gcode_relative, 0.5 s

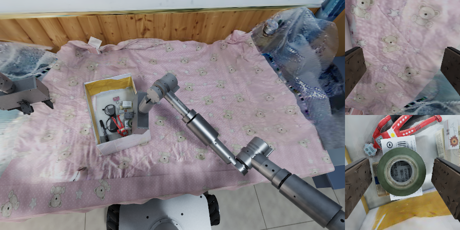R 471 129 89, 7 34 -94, 100 -3 6, 61. L 506 473 197, 8 4 -100, -27 96 1, 75. Camera 153 27 872, 40 -9 -91, -7 -100 6

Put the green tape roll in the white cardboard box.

T1 G91 G1 X-1.3 Y-1.0 Z51.7 A0.1 B-0.2 C0.0 S60.7
T2 G91 G1 X0.0 Y0.0 Z0.0 A0.0 B0.0 C0.0 S74.3
